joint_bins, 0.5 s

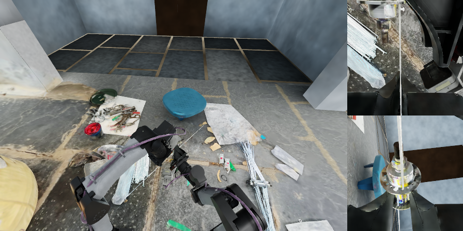R joints 28 90 22 75 -16 -86, 357 -44 219, 71 70 12, -6 -11 99, 22. L joints -41 103 111 -82 0 0, 263 23 238, 21 -18 -96, -66 -75 0, 1. Camera -44 -53 876, 70 2 -71, 3 -100 0

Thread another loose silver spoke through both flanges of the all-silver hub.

128 128 128 128 128 128 0 128 146 151 121 129 131 0
